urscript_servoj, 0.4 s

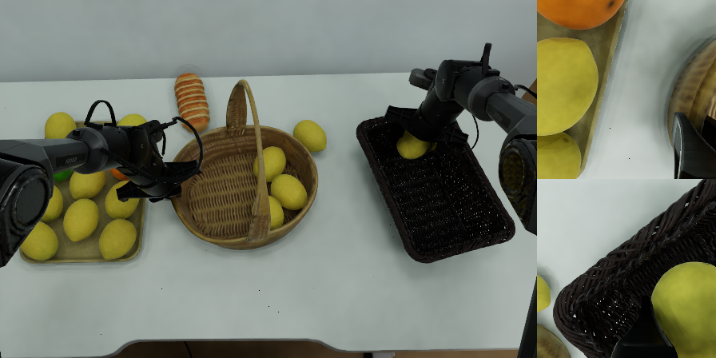R joints -1 132 -93 4 47 19, 473 -292 95, 11 2 -99, -39 -92 -7, 54. L joints -18 124 -69 -11 27 -26, 390 155 65, 18 -17 -97, 27 -94 21, 7. Camera -1 6 849, 47 -3 -88, -2 -100 2
servoj([-0.0240, 2.3106, -1.6197, 0.0622, 0.8180, 0.3294]) # right
rq_move(116) # right
servoj([-0.3174, 2.1681, -1.2123, -0.1984, 0.4663, -0.4576]) # left
rq_move(237) # left

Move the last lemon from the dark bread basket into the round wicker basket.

servoj([0.1291, 2.1817, -1.6323, 0.2697, 1.0360, 0.7813]) # right
rq_move(153) # right
servoj([-0.3111, 2.1682, -1.2097, -0.1916, 0.4711, -0.4609]) # left
rq_move(251) # left
